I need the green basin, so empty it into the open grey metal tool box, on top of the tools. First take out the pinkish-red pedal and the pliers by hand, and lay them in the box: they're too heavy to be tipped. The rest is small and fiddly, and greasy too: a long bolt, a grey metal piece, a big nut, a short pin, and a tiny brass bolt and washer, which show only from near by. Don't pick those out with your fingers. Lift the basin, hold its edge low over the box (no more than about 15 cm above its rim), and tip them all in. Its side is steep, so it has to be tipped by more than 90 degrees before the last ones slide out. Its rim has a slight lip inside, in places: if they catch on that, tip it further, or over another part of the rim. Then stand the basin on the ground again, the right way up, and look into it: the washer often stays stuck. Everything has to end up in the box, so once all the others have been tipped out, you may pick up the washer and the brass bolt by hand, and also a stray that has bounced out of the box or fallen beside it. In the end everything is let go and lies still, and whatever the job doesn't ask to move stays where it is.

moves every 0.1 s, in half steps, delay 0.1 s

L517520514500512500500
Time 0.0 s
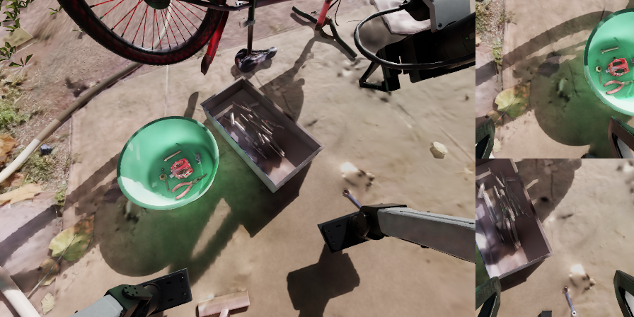C567 R569570320485588546595500530098 L370570259486588545595499532098

L533542528498524500500
L542544532500528502500
L550538534501532504500
L556534533505534505500
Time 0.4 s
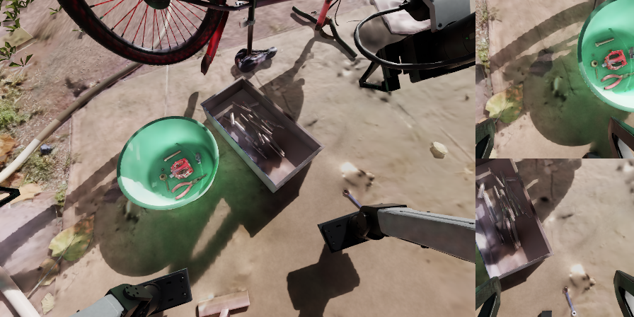C567 R569570320485588546595500530098 L375580264493590543598497521098

L552530531505532505500
L552536532503534503500
L553538537505536503500
L552534534505534503500
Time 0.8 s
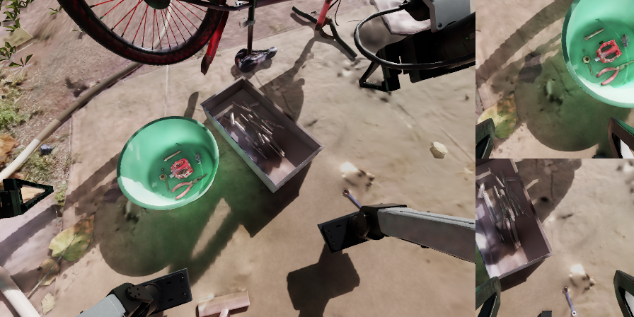C567 R569570320485588546595500530098 L382589270500590543600499503098

L554534535506534501500
L555536537506536501500
L552534534506534501500
L552538534504534501500
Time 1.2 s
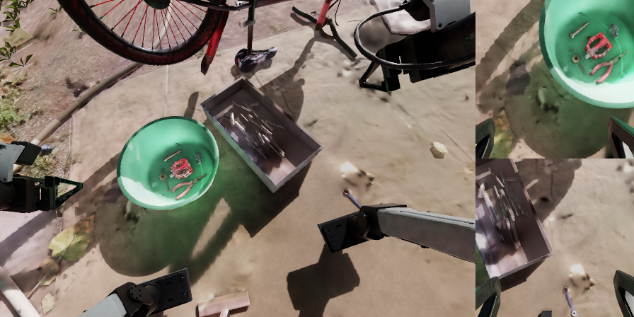C567 R569570320485588546595500530098 L390597276507590542599499486098

L553542537504536501500
L550542534502534498500
L549550536501534496500
L549556538501536496500
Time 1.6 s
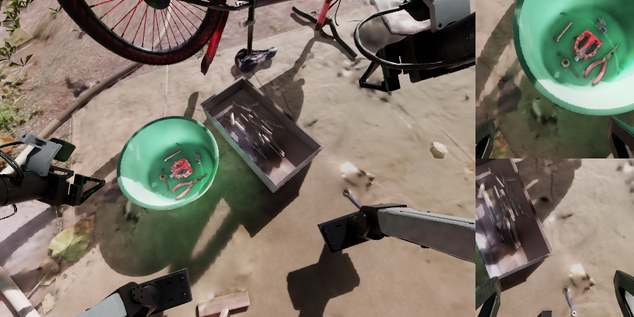C567 R569570320485588546595500530098 L396604282513590541595501469098

L547554535501534496500
L550556534500534498500
L550560534500536498500
L548558532501534496500
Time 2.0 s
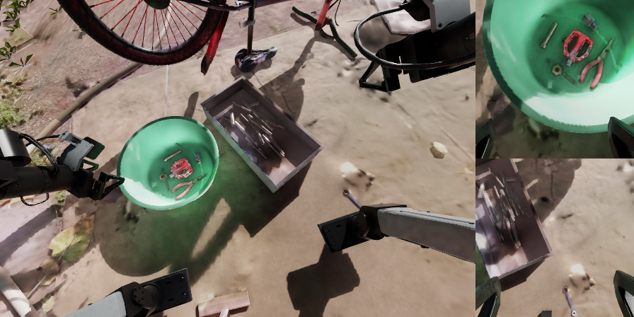C567 R569570320485588546595500530098 L402613287518591538589501455098

L547564529499534496500
L547564529501536496500
L547564529501536496500
L547568527501536496500
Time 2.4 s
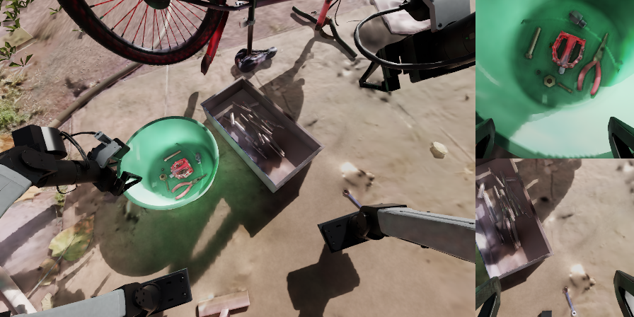C567 R569570320485588546595500530098 L409625293525591532579500438098

L545570527501534496500
L544568522499532496500
L534548514499524496500
L528540511501522496500
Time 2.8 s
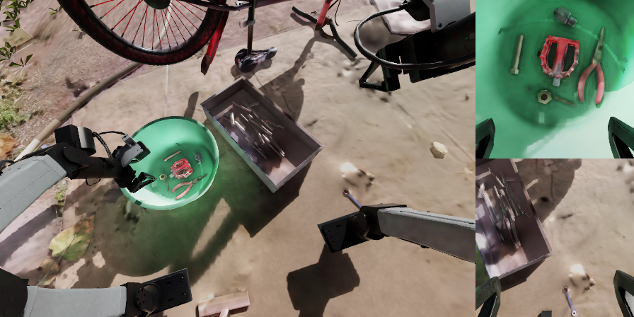C567 R569570320485588546595500530098 L414635297529592527569499428098

L524534514503520497500
L526536512501518496500
L524532510501516494500
L521524509503514495500
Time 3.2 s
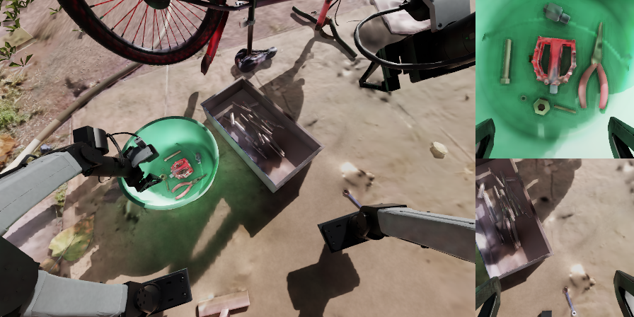C567 R569570320485588546595500530098 L417642298531592524563499422098

L519518508503512495500
L519516508501510494500
L519516508501510494500
L516516510503510497500
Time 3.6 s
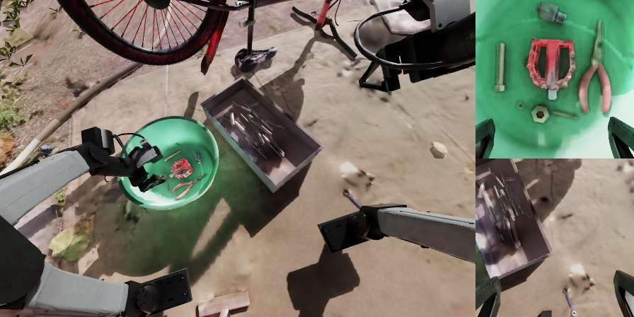C567 R569570320485588546595500530098 L418646299533592522559498419098

L516512512503510497500
L514506509503508497500
L510502509503506495500
L508496510505504495500
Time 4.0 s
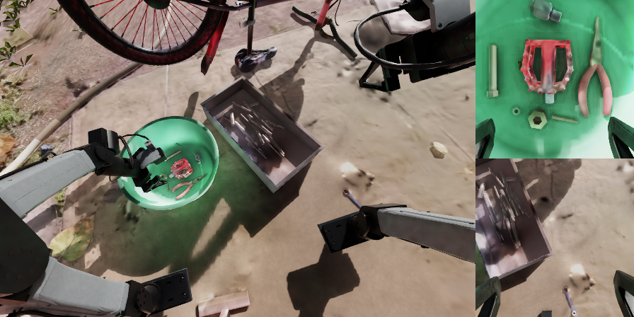C567 R569570320485588546595500530098 L419648299533592520557498418098

L508496512505504495500
L508496510505502497500
L508496510
L506496508
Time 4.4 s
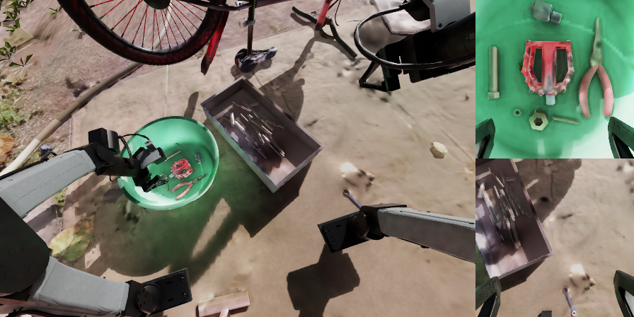C567 R569570320485588546595500530098 L419648300534592521556499417098

L505496505
L503496505
L501498504
L501498504
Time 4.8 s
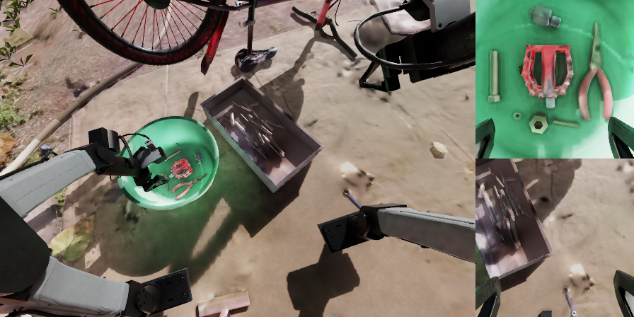C567 R569570320485588546595500530098 L420647300535591522556498417098

L499498504
L499498504
L497498503
L497498503
L497498503
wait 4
L509526512500502500500
L518550527
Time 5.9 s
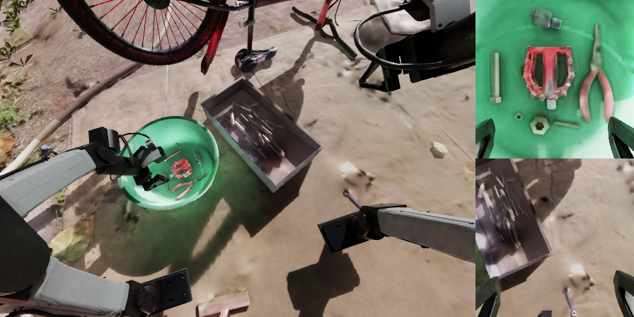C567 R569570320485588546595500530098 L420648301535591523555499417098

L526558522
L527558515494500499500
L521548515
L517544514
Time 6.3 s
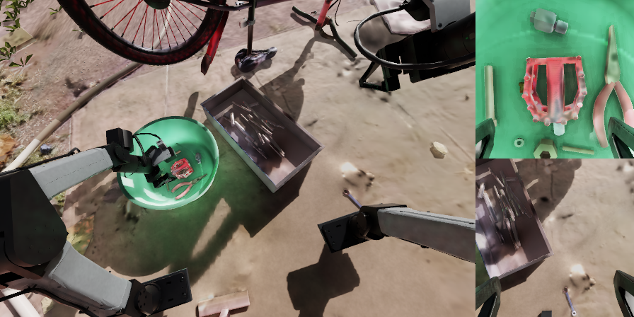C567 R569570320485588546595500530098 L425658306536591522552500415098

L513532507494496499500
L509526504496496499500
L507522506
L508522502
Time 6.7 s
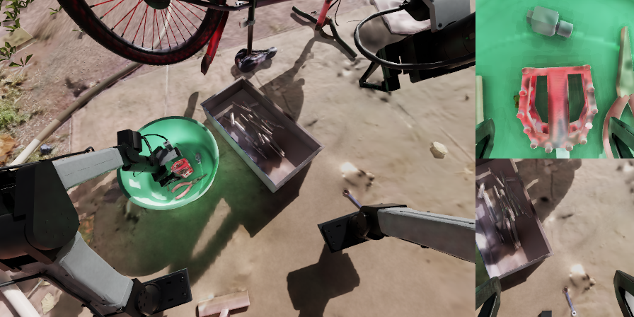C567 R569570320485588546595500530098 L426663308536591522552500415098

L509522498496496501500
L507520497496496501500
L507520497496496501500
L505522497496496501500
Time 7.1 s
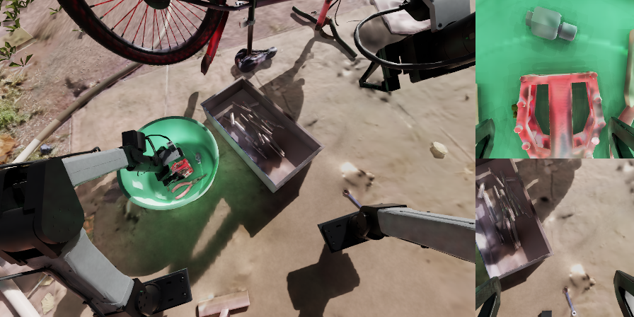C567 R569570320485588546595500530098 L428665309536590522552500415098

L505520497496496501500
L503514497496496501500
L499506496496496501500
L498504498
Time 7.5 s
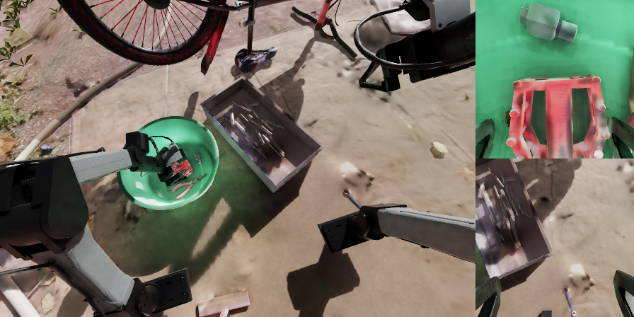C567 R569570320485588546595500530098 L429668309537591522552499415098

L498502498
L497504495
L499504496
L499504496
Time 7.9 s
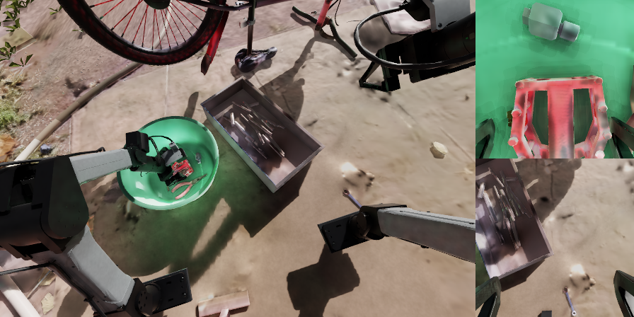C567 R569570320485588546595500530098 L429668309536591522553499415098

L499502496
L499502496
hold
hold
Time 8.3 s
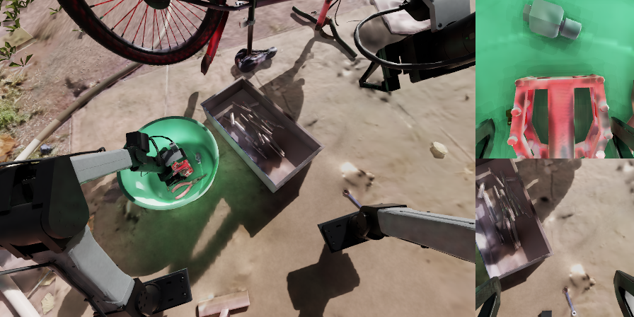C567 R569570320485588546595500530098 L428668309536591521554499416098

L500500498500500500460
L500500498500500500460
L500500498500500500460
L500500498500500500460
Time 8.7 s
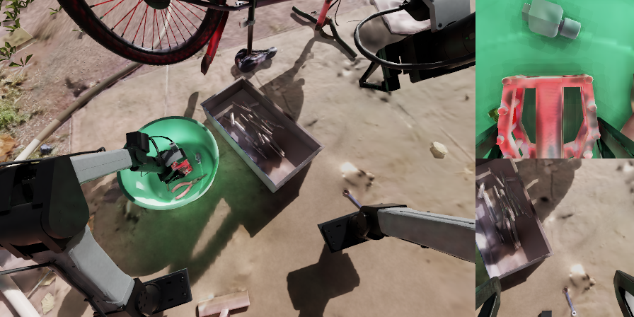C567 R569570320485588546595500530098 L428668309535591521554499416073

L500500498500500500460
L500500498500500500460
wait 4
L501452496
L501404496
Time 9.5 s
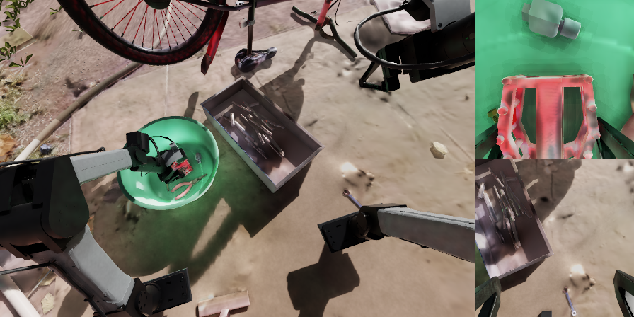C567 R569570320485588546595500530098 L428668308536591520554498416073

L499358506
L495324532516500502490
L493360548522500501490
L496362542522500501490
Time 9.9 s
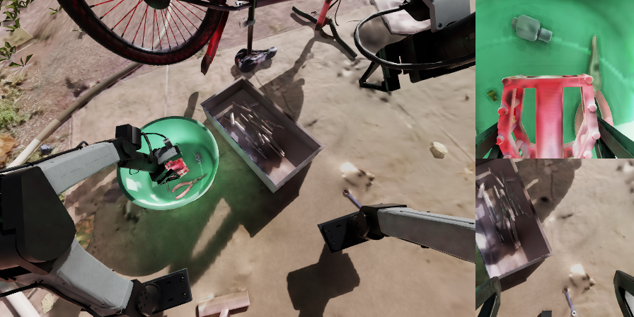C567 R569570320485588546595500530098 L429650306535592516554494416073

L502358525513500499490
L521338523515500499490
L518364539522500501490
L535366537522500501490
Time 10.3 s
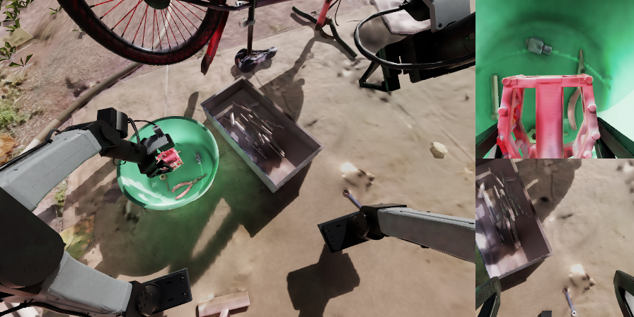C567 R569570320485588546595500530098 L430633307536592517554494416073

L552396524513500499490
L570408526513498499490
L580414529517498498490
L557426521515496499490
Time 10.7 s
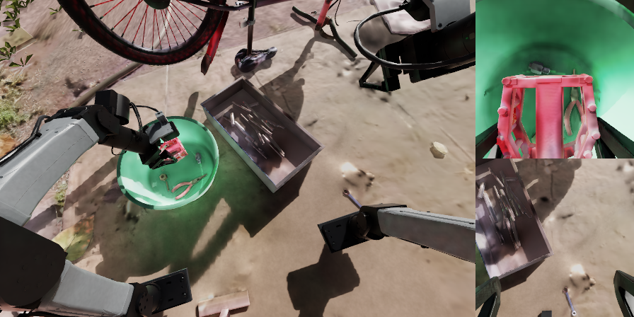C567 R569570320485588546595500530098 L441625309536592516552495415073

L557438521513494499490
L564448523513494499490
L577452524513494497490
L563454523513496497490
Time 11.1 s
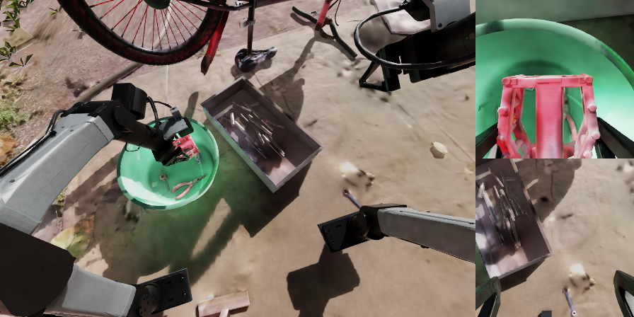C567 R569570320485588546595500530098 L450623309535592516552495415073

L562456525513494497490
L567460528513494497490
L577464532513494497490
L564468527511496496490
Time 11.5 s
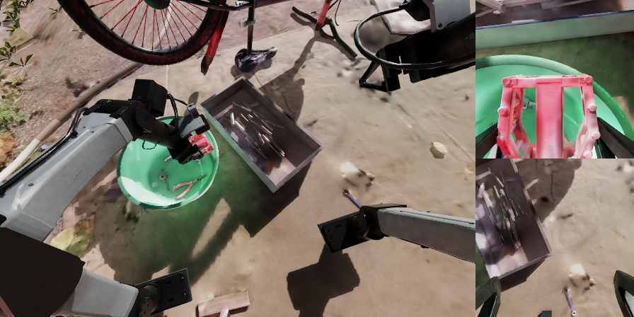C567 R569570320485588546595500530098 L464621311536591519552497415073

L564478527509496496490
L570486526507494497490
L579486531507494497490
L566484525507496497490
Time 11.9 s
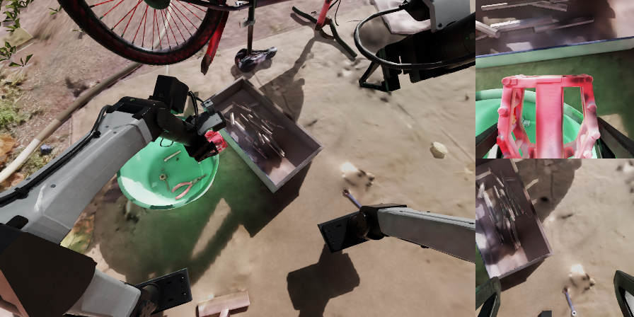C567 R569570320485588546595500530098 L473622312536591520552498415073

L566482527507494495490
L569482528509494496490
L581482533509494496490
L566482523507496497490
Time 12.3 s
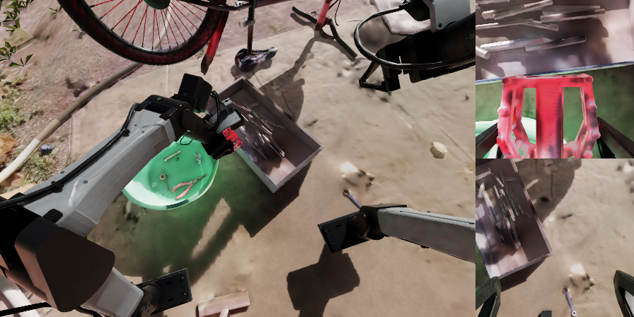C567 R569570320485588546595500530098 L487623314536591521552499415073

L568484526507496497490
L569486528507496497490
L579490531507494497490
L563490521505496497490
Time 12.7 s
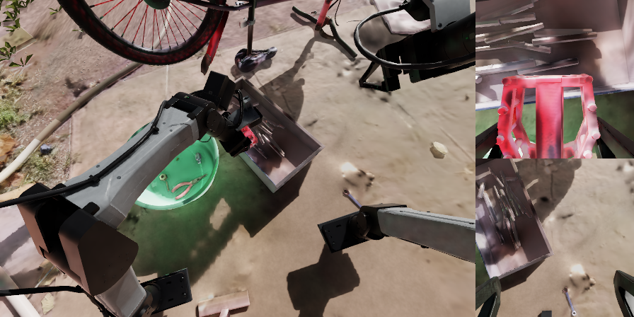C567 R569570320485588546595500530098 L499624316537590522552500415073

L562502516505496497490
L563510521504496499490
L570520526504494499490
L556512523506496499490
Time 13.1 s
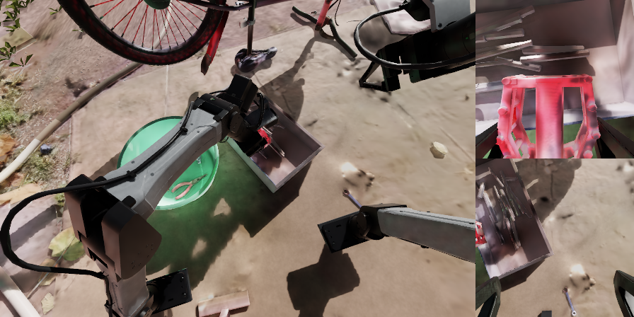C567 R569570320485588546595500530098 L509629317536591521553499415073

L549522517504496499490
L544528524507496497490
L545538527507496497490
L537532519
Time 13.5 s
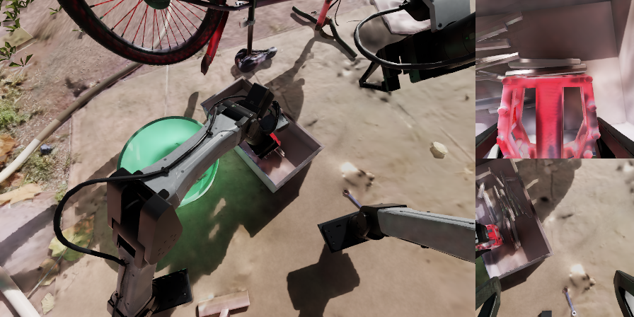C567 R569570320485588546595500530098 L516637318535591521553499415073

L529528517504498499490
L524518520505498497490
L521512523507498497490
L518510521507498497490
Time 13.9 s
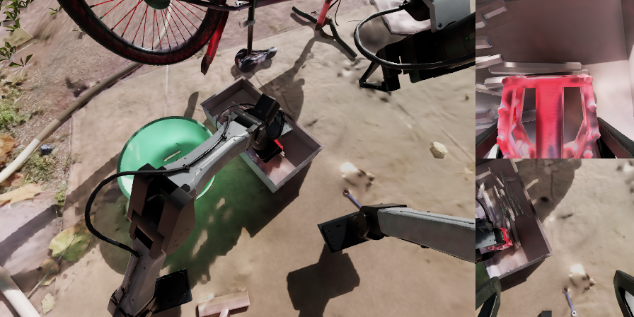C567 R569570320485588546595500530098 L519646318534592519553498415073

L518506519507498497490
L516500518507498497490
L514498518507498497490
L516498518507500497490
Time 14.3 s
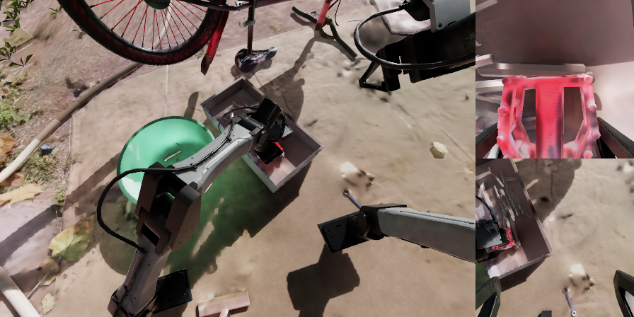C567 R569570320485588546595500530098 L520650318533593519554498416073

L516496518507500497490
L516498518507500497490
L514492518507500497490
L514488518507500497518
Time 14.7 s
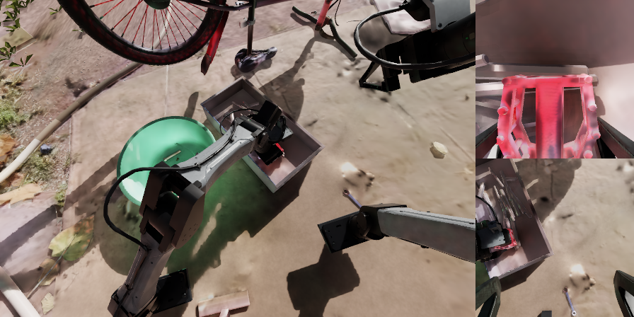C567 R569570320485588546595500530098 L521652318533593519554498416073

L513488515507500497518
L511488515507500497515
L509490512
L508490512
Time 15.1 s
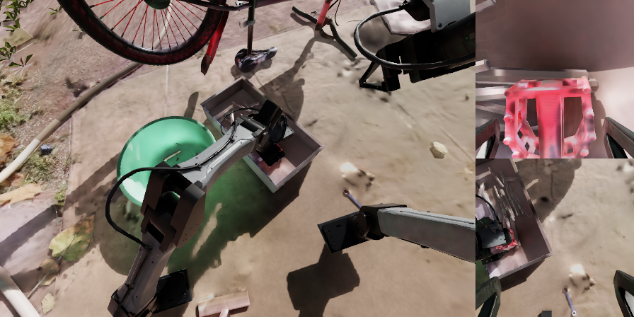C567 R569570320485588546595500530098 L521651319534592520553498416090

L506494510
L503498507
hold
hold
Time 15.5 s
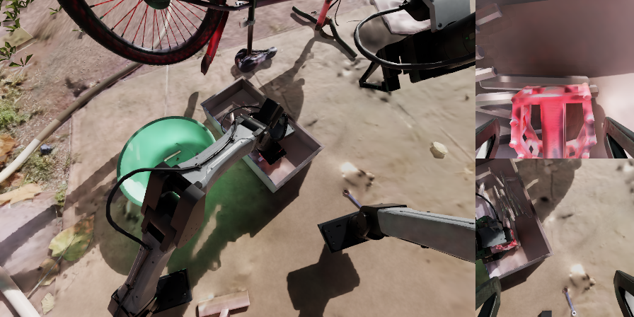C567 R569570320485588546595500530098 L522650320534592521554500416090

hold
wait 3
L472460487498502500500
L447424473
L419392459496506501500
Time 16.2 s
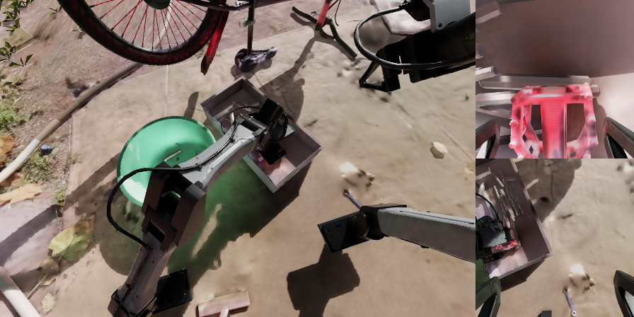C567 R569570320485588546595500530098 L520651318532593519554499416090

L401360465500508498500
L403368476503510495491
L410400473501510496491
L418434465496512499500
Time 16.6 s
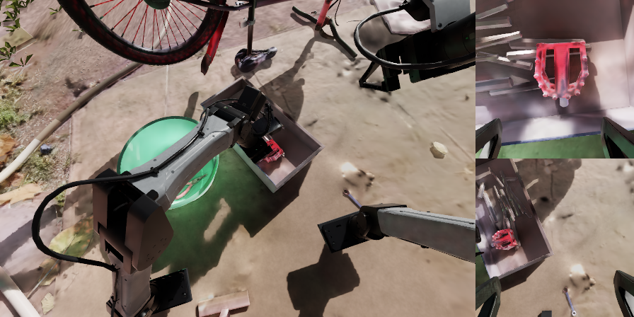C567 R569570320485588546595500530098 L507633315532593519553499415084

L438460465494512499500
L436462467497514497490
L426460466497514497490
L412456463496514499495
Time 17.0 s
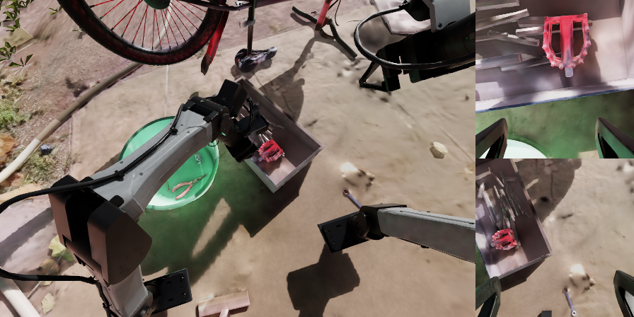C567 R569570320485588546595500530098 L495629311531594514550496413072

L431458472498512498500
L433464472499512496487
L428470467497514497487
L412474461495514497494
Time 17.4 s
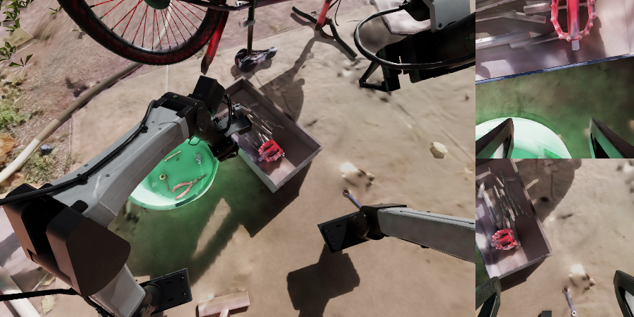C567 R569570320485588546595500530098 L484626310531594512548495412060

L429472469498514498500
L431472468499514496488
L430476463497516497488
L417478460497516497494
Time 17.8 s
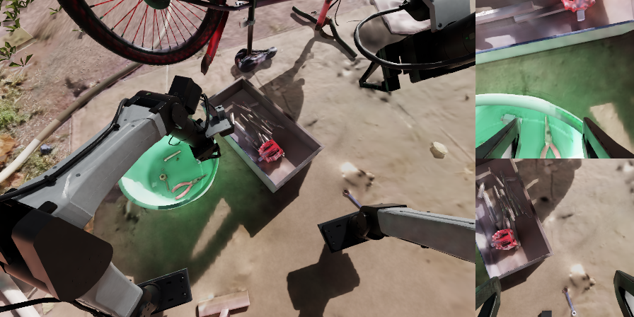C567 R569570320485588546595500530098 L471624308530595508545493411048

L433478468499514496500
L436482467499514496489
L432490464497516495489
L419496459497516497495
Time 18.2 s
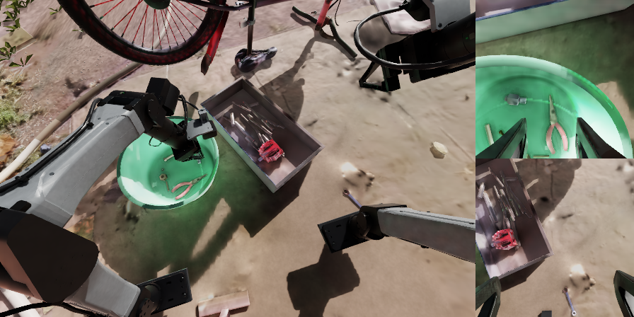C567 R569570320485588546595500530098 L459624306529595504541491409038

L436492465499514496500
L443498464499514496493
L441506464499516496493
L427516459497514497500
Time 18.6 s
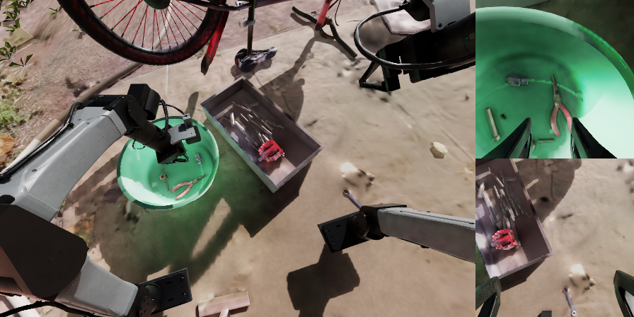C567 R569570320485588546595500530098 L448627304529596502538490408032

L443512462497512497500
L451522464497514497500
L451536464495514497500
L441548462494514499500
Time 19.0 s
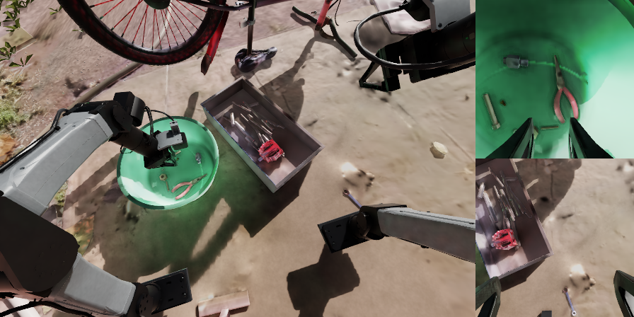C567 R569570320485588546595500530098 L438630301529596499534489407032

L450546466494512499500
L461550464492512498500
L471548467492510498500
L473546467492508498500
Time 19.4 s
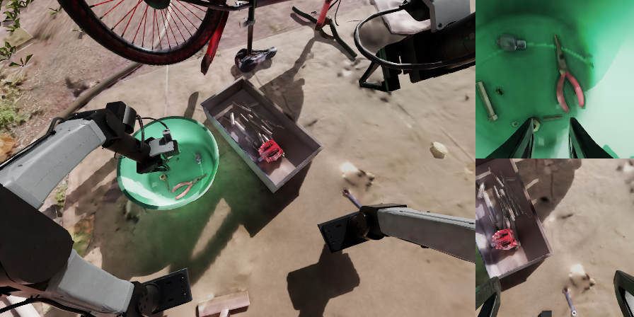C567 R569570320485588546595500530098 L430637299528596498531489406032

L477540468492506498500
L480536469493506496500
L484530470493506496500
L486528470491506496500
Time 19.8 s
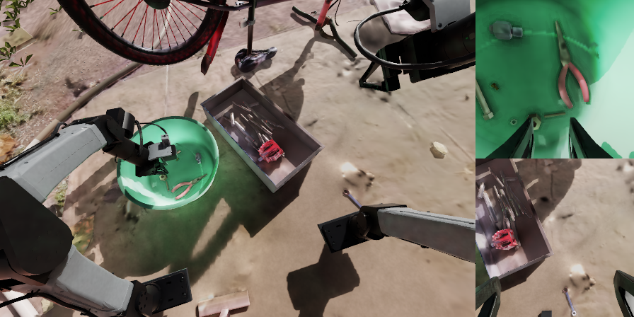C567 R569570320485588546595500530098 L427641298528596497530488405032

L488526471493504496500
L490526473493504496500
L488524473493504496500
L492522472493504496500
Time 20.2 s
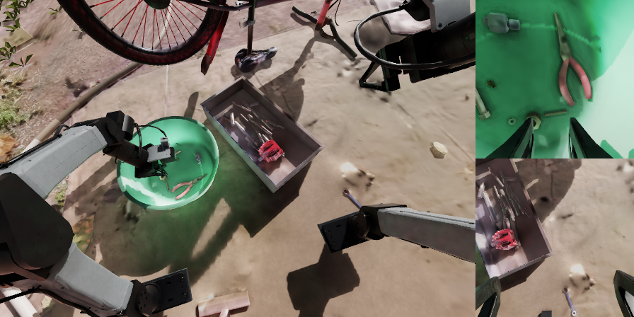C567 R569570320485588546595500530098 L425644298528596495528487405032

L494516474495502497500
L498512473495502497500
L500510473493502496500
L498510473493502496500
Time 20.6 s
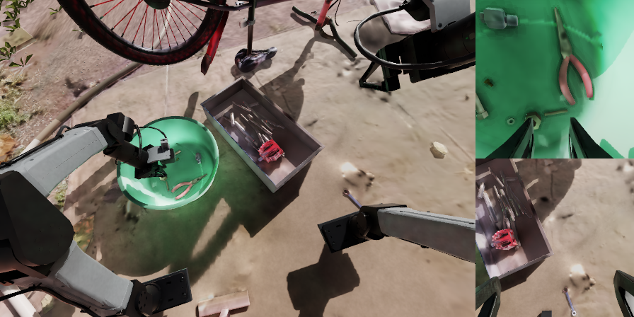C567 R569570320485588546595500530098 L425645298527596495528487405032

L500510475495500497500
L500508482
L501502488
L500496498
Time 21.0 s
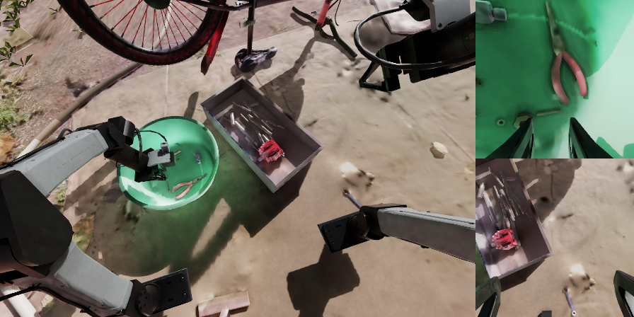C567 R569570320485588546595500530098 L424646295528596492527484405032

L502496500
L502494502
L502494500
L502494502
L502494502
L502494502
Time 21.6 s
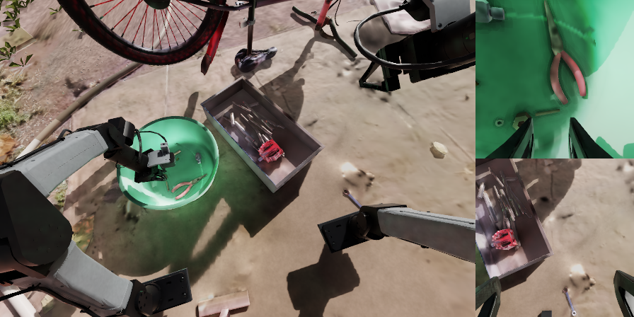C567 R569570320485588546595500530098 L424646294529595492527484405032

L502494502
L500496502
L500496502
L500496502
L500496502
L500496502
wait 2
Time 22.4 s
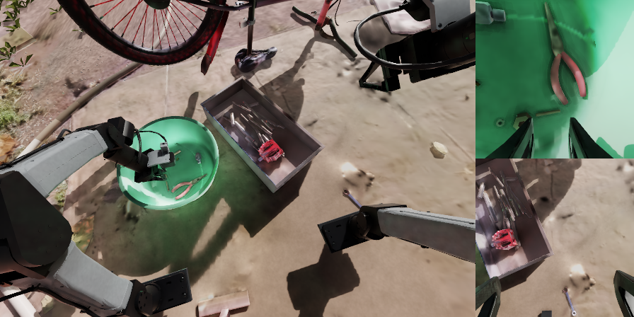C567 R569570320485588546595500530098 L424646295529595493527484405032

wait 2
L509528496
L520556494
L526568483
L529572480492498498500
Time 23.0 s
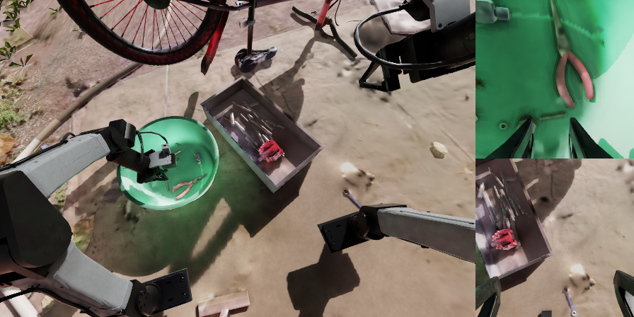C567 R569570320485588546595500530098 L425651295528596497528489405032

L534576479488498497500
L532578477486498497500
L527568473484498498500
L522558476486498499500
